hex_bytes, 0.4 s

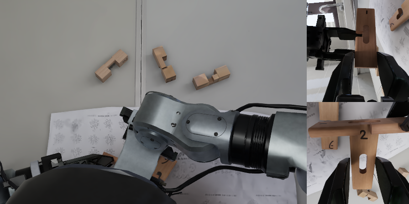R -18 650 174, -16 98 8, -89 -18 41, 27. L -72 651 143, 94 14 31, -17 99 4, 28. Camera 737, 0 94 35, 100 0 0

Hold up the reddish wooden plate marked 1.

85C81D80D7ED7F3804FFF7FE8048007FB7FE801FFF
